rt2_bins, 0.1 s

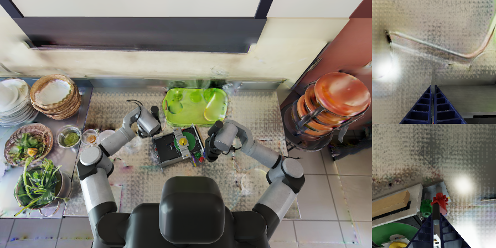R 351 -118 98, -2 17 -99, -100 -1 2, 10. L 476 171 59, 16 6 -98, 33 -94 -1, 5. Camera 44 -2 1171, 41 -2 -91, 0 -100 2

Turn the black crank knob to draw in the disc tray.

0 129 131 128 128 128 128 255 128 128 128 128 128 128 255
